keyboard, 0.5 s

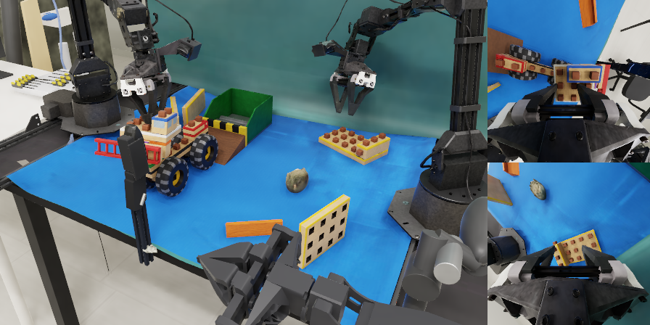R 258 430 996, -24 89 -38, -24 33 92, 59. L -185 365 799, 14 97 -22, -17 -19 -97, 45. Camera 546, 0 51 86, 100 0 0

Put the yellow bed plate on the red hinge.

R> d10 f34 w44 i16 q20 j4 L> a19 f33 s19 i9 e15 l6 x45
